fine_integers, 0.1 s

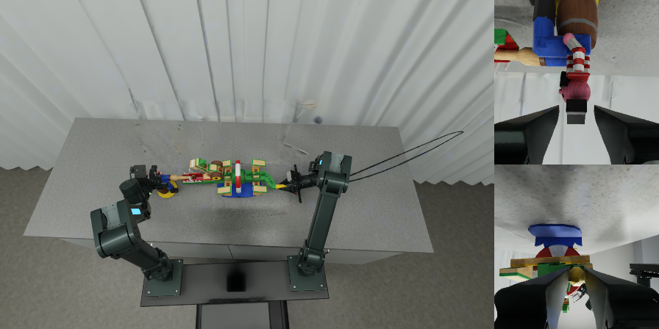R 338 -203 88, 0 90 -43, -100 0 0, 18. L 370 344 179, 86 1 -52, -1 100 -1, 43. Camera -93 -45 1137, 46 -1 -89, -3 -100 -1
33773,-20322,8778,-15220,15272,9663,1784,37039,34399,17875,-189,21137,-21,4311

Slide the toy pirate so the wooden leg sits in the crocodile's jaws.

33778,-20321,8778,-15216,15272,9662,190,37335,34348,18263,-76,20995,-17,4376
